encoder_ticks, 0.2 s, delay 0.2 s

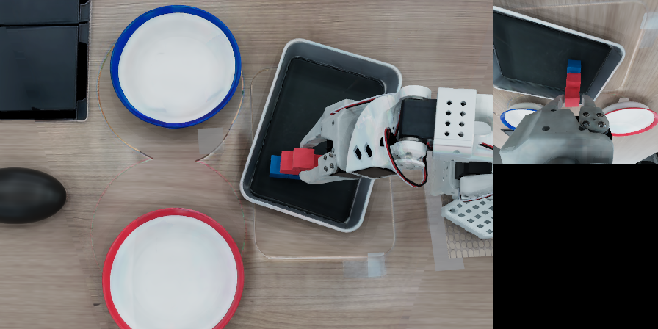R joints 6 -43 57 49 99, 174 -11 65, 44 -3 -90, 2 100 -3, 21. Camera 234 124 666, 0 -21 -98, -100 -2 0
2113,1560,2700,2607,3178,21

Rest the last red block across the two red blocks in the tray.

2123,1545,2654,2663,3178,35
